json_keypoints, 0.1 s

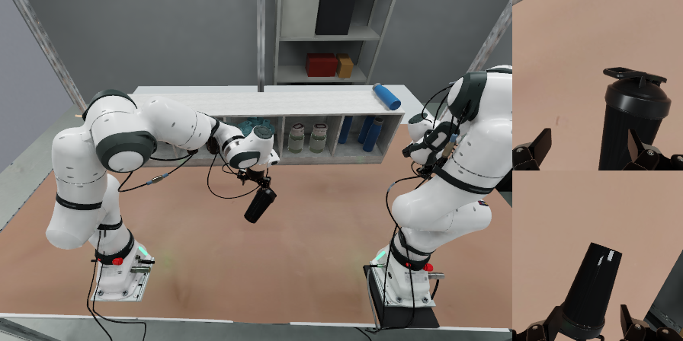R 378 -815 141, -9 -58 -81, 40 -77 50, 67. L 306 38 123, 15 12 -98, -31 -94 -16, 85. Camera -441 -3 967, 71 2 -70, 2 -100 -1
{"right": {"points": [388.8, -745.8, 238.0, 360.6, -782.0, 119.0, 395.6, -848.3, 162.4]}, "left": {"points": [287.7, 24.1, 240.5, 289.9, -11.1, 114.4, 322.1, 87.0, 131.0]}}

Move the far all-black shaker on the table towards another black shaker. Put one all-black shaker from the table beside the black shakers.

{"right": {"points": [388.9, -779.3, 240.1, 365.0, -800.0, 116.6, 387.8, -873.9, 154.6]}, "left": {"points": [281.4, 4.5, 263.2, 264.0, -35.3, 139.6, 306.8, 60.2, 147.4]}}
